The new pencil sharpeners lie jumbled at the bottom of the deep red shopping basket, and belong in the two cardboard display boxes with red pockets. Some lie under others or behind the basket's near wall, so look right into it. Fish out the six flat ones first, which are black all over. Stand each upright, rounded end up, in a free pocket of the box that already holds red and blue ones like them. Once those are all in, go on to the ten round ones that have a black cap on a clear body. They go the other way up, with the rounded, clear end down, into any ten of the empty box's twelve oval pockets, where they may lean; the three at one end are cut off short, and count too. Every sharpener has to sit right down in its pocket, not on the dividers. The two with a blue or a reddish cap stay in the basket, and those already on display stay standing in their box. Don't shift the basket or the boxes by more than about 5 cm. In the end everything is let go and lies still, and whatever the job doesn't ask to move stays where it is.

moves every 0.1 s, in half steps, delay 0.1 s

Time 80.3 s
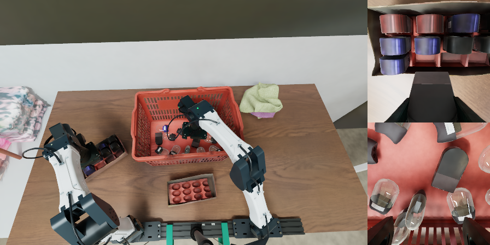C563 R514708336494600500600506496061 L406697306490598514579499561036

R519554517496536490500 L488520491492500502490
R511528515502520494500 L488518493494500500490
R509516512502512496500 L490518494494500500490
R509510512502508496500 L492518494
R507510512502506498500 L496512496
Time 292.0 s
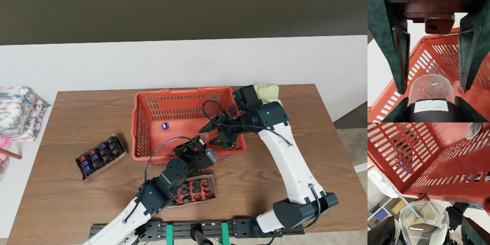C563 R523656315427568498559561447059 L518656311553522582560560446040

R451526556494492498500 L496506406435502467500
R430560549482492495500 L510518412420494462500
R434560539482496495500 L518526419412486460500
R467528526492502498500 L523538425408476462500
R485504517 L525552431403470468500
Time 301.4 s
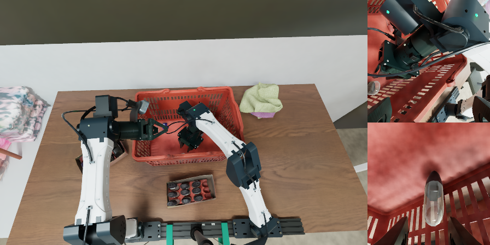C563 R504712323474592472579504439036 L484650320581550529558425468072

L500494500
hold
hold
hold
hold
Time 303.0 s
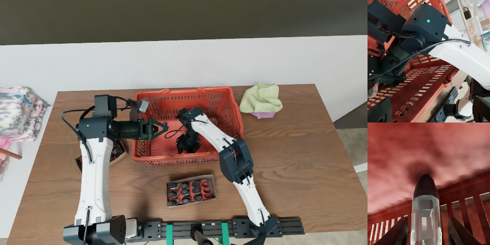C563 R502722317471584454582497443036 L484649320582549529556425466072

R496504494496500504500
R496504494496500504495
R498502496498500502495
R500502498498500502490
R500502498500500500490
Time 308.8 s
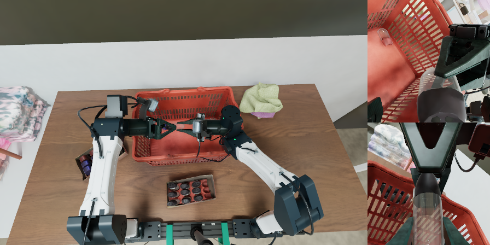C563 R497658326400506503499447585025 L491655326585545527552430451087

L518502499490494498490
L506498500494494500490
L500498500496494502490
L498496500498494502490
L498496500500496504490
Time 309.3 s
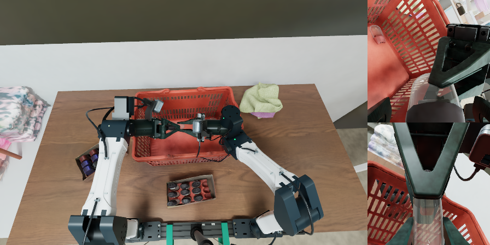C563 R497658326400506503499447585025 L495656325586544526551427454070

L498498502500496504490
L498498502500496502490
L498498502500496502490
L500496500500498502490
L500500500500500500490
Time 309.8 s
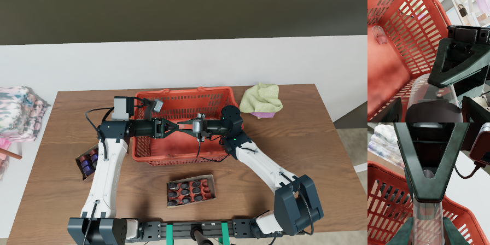C563 R497658326400506503500447585025 L494656325585545528553428456051

L500502502500500500490
L500502502500500500490
L500500500500500500490
L500500500500500500490
L500500500500500500495
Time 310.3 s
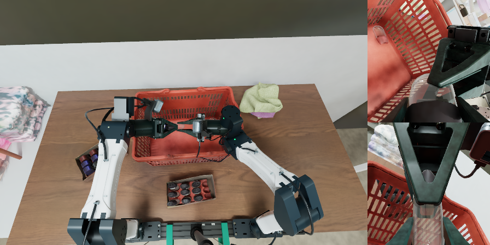C563 R497658326400506503499447585025 L494656325585545528553428456040

L500500500500500500495
L500500500500500500495
L500500500500500500505
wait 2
R500500500498500500519
R500500500498500500519
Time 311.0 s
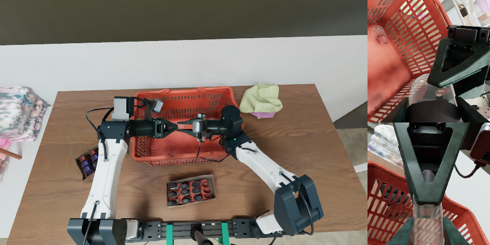C563 R497658326400506503499447585028 L494656325585545528553428456040

R500500500500500500511
hold
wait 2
R532496505500502500500 L491492480508506508500
R564492511500506500500 L482482461517514517500
R607478525500516500500 L495474438541530532500
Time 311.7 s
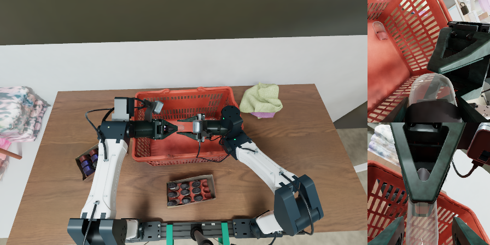C563 R498659325400506502499449586043 L494657323584547525554427457040

R644456547504530500500 L513466425564546543500
R661438562508540500500 L528480417574558549500
R652440551508536500500 L538486422578568552500
R644448551510534500500 L537502430576572552500
R644446555510534500500 L535510438574574551500
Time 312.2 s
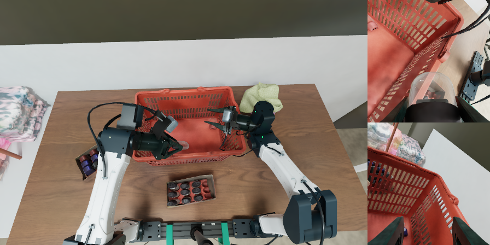C563 R527655338404508526520452586043 L500654305577562515548458423041

R634440552512532499500 L533518443572576547500
R622434550514530499500 L532522447570578545500
R590444536516520497500 L530530453566582543500
R569458529512514497500 L530538457562582543500
R539474516508506498500 L530550465562584541500
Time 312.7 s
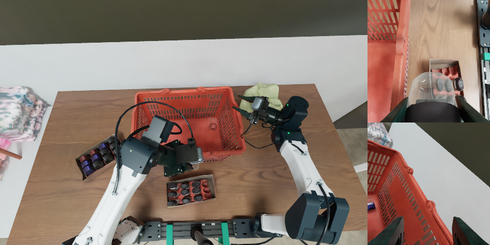C563 R552649349413507548539450577043 L511658291563577505505503400041

R522480509506502498500 L529560469560584541500
R510482502506500498500 L529572475556584539500
R508480502506498498500 L529576481556584539500
R508480502506498498500 L531584487554586539500
R508480502506498498500 L534590492552586540500
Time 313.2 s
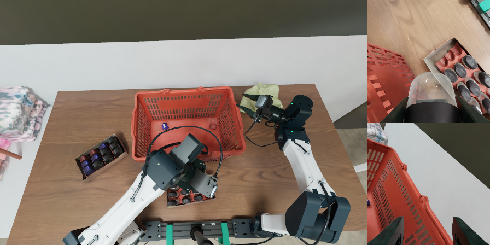C563 R555648350414507550540450576043 L520669282548588504448532421041

R506484500506500498500 L534604496548586544500
R504492500 L534612498546584546500
R502496500 L528618501540574542500
R502496500 L522618505534566538500
L506600508525546529500
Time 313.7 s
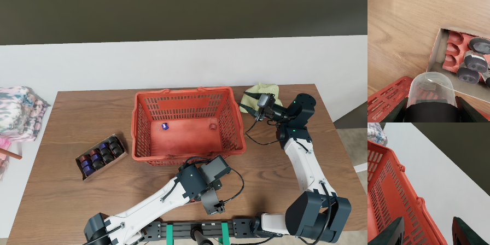C563 R555646350414506550540447575043 L529688279531594510411533470041

L498584508515530521500
L492552506509516514500
L492532504503510512500
L496520502502506510500
L498518502502504508500
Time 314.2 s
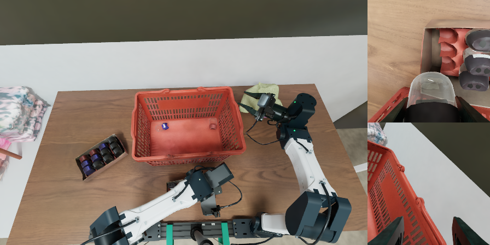C563 R556646350414506550540447575043 L530699279526596514405527486041

L498518502500504508500
L498518502500504506500
L498514502
L498508502
L498504502
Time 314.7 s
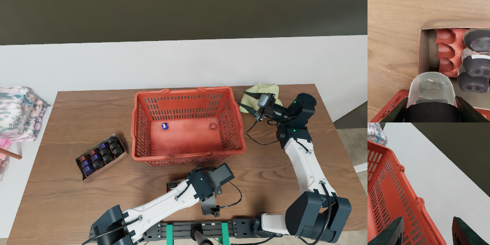C563 R556646350414506550540447575043 L530701279524596513404525488041

L498504502
hold
hold
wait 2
L500516500498498504500
L502532498494500508500
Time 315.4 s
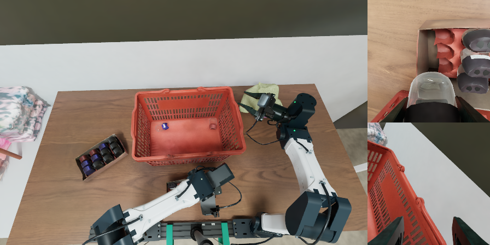C563 R556646350414506550540447575043 L530701280523596513404524489041

L500550498491500512500
L500556500491500512500
L502550498492500510500
L502544498492500508500
L502536498494500506500
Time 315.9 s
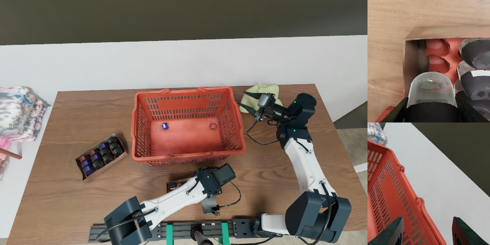C563 R556646350414506550540447575043 L530711280515598509402516488041

L502530496494500504500
L502526496494500502500
L502524496494500502500
L502526496494500504500
L502526496494500504500
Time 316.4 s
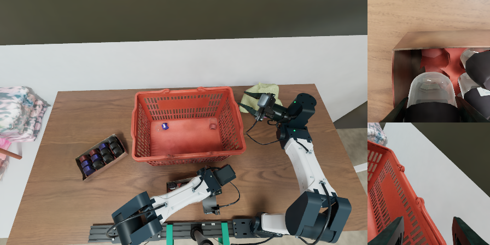C563 R556646350414506550540447575043 L530718280512599507402513488041

L502520496
L502514496
L502508496
L500504496
L500502496
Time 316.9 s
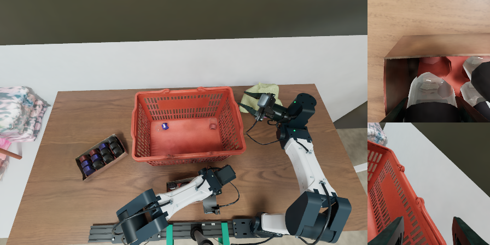C563 R556646350414506550540447575043 L530721280510599506401511487041

L500502496
L500502496
L502500496
L502500496
hold
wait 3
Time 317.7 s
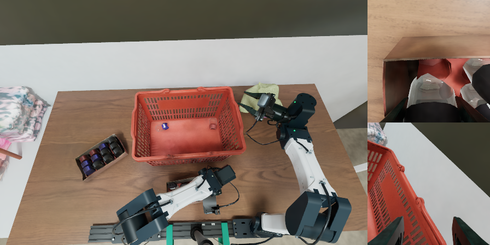C563 R556646350414506550540447575043 L530721280510599505401511487041

hold
hold
hold
hold
L500498502500500500514
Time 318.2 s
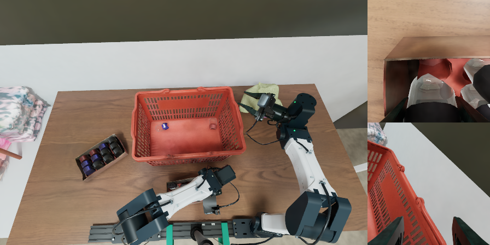C563 R556646350414506550540447575043 L531721279511599504401511487041

L500498502500500500506
hold
hold
hold
hold
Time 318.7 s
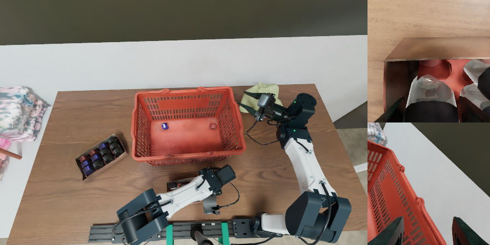C563 R556646350414506550540447575043 L531721279511599504401511488047

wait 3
L500478502
L500456502
L502428504
L504408508504500494500
L490382502506500490500
L474360491507500488500
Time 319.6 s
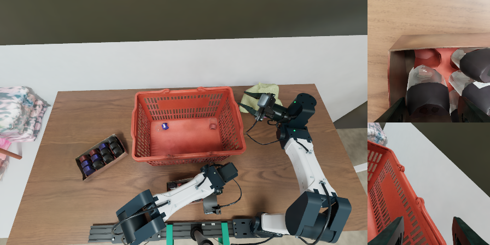C563 R556646350414506550540447575043 L529714279506600501401506487047

L453360476509500488514
L440372465509500486514
L432398461507500488507
L434416463506500490500
L447440470504500492500
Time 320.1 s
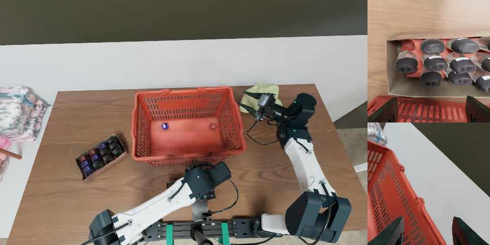C563 R556646350414506550540447575043 L515689271509600503401509487060

L459456476504500494500
L477474487
L488484493
L494490496
L494490496
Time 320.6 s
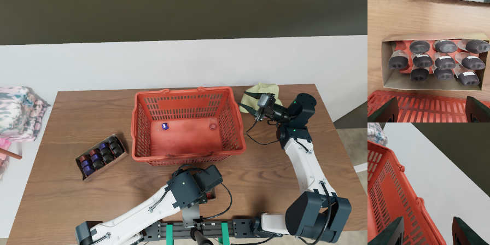C563 R556646350414506550540447575043 L511684269510599503401510487060

L494490496
L494492496
L496494498
hold
hold
hold
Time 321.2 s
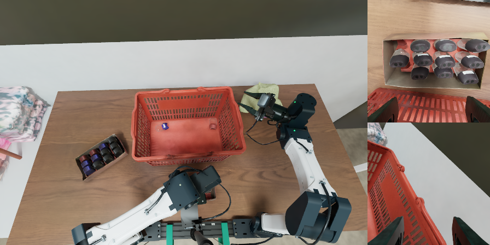C563 R556646350414506550540447575043 L510683268512599504402512487060

hold
hold
hold
hold
hold
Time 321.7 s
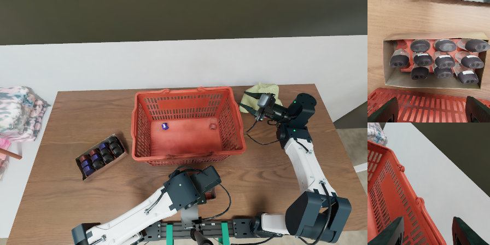C563 R556646350414506550540447575043 L510683268512599504402512487060

hold
hold
hold
hold
hold
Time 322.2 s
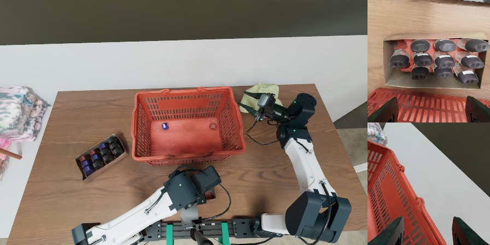C563 R556646350414506550540447575043 L510683268512599504402512487060

done
